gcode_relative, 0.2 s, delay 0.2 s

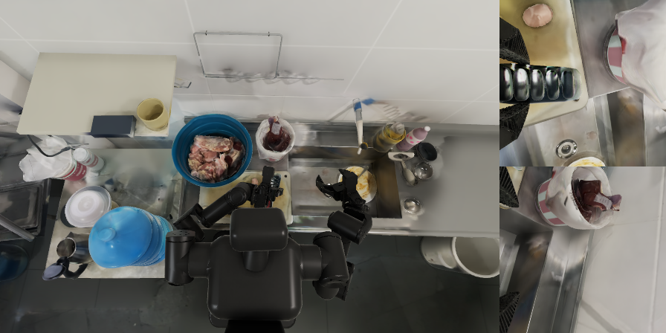R 375 -327 369, 78 23 -58, 29 -96 1, 95. L 323 -97 226, 37 -28 -89, -25 -95 19, 48. Camera 41 12 1506, 29 1 -96, 1 -100 0

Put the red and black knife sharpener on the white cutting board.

T2 G91 G1 X1.4 Y-1.2 Z-23.0 A6.3 B0.2 C2.5 S4.8
